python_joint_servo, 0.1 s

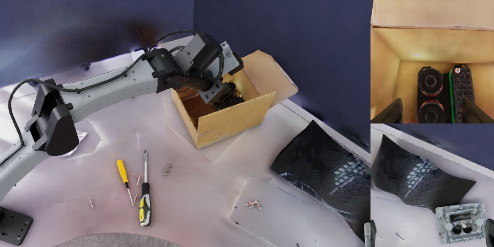R joints -13 77 98 -85 -5 -11, 270 -446 299, 45 -1 -89, -2 -100 1, 98. L joints -42 152 144 -39 2 3, 491 -53 89, 48 -49 -73, -71 -70 -1, 52. Camera -24 -103 811, 46 14 -88, 29 -96 0
right.servo_j([-0.224, 1.338, 1.708, -1.477, -0.087, -0.184])
right.gripper.move(0.098)
left.servo_j([-0.739, 2.647, 2.509, -0.680, 0.037, 0.045])
left.gripper.move(0.052)

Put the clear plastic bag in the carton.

left.servo_j([-0.739, 2.630, 2.617, -0.841, 0.035, 0.044])
